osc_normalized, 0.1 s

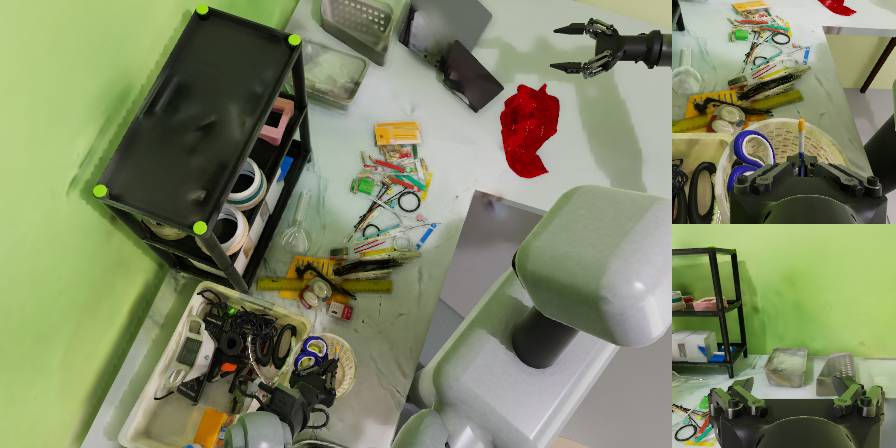R 290 -573 298, 84 46 -27, 48 -88 -2, 89. L 225 194 139, 4 -69 -72, -96 -23 16, 5. Camera 150 279 1273, 22 -25 -94, -75 -66 0

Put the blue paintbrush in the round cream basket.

[0.000, 0.000, 0.000, 0.000, 0.000, 0.000, -1.00, 0.002, -0.003, -0.019, 0.000, 0.000, 0.000, 1.00]
